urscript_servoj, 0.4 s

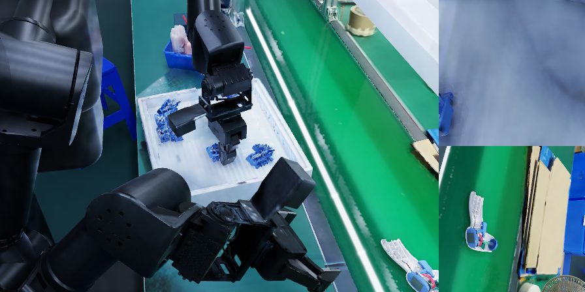R joints 21 -8 -24 -153 13 71 50, 367 -325 206, 81 22 -54, 27 -96 1, 107. L joints -72 35 -111 -120 -25 21 -71, 297 51 48, 0 0 -100, -31 95 0, 0. Camera 161 -708 780, 11 73 -67, 99 -16 -1
servoj([0.3644, -0.1462, -0.4108, -2.6688, 0.2352, 1.2315, 0.8707]) # right
rq_move(0) # right
servoj([-1.2557, 0.6090, -1.9428, -2.0943, -0.4333, 0.3602, -1.2441]) # left
rq_move(255) # left

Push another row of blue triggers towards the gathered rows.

servoj([-1.2735, 0.7829, -2.0019, -2.2177, -0.4977, 0.3277, -1.2178]) # left
